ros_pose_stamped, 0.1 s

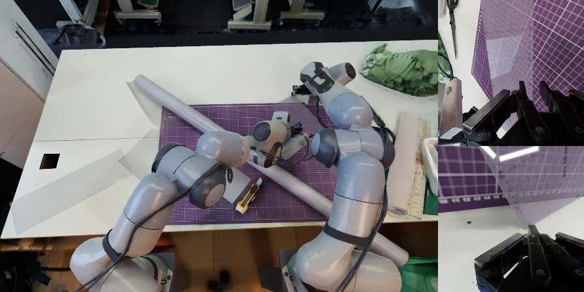R 825 -382 19, 35 38 -86, -12 93 36, 0. L 565 -341 50, 35 -61 -71, -34 62 -70, 29. Camera 8 32 1056, 45 -1 -89, -3 -100 0
right_pose: {position: {x: 0.8246, y: -0.3816, z: 0.0191}, orientation: {x: -0.025, y: 0.963, z: 0.190, w: 0.187}}
right_gripper: {position: 0.0000}
left_pose: {position: {x: 0.5646, y: -0.3414, z: 0.0499}, orientation: {x: -0.233, y: 0.895, z: -0.368, w: 0.099}}
left_gripper: {position: 0.0288}

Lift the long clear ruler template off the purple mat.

right_pose: {position: {x: 0.8144, y: -0.3813, z: -0.0093}, orientation: {x: -0.026, y: 0.966, z: 0.184, w: 0.178}}
left_pose: {position: {x: 0.5720, y: -0.3449, z: 0.0416}, orientation: {x: -0.238, y: 0.894, z: -0.367, w: 0.097}}
left_gripper: {position: 0.0284}
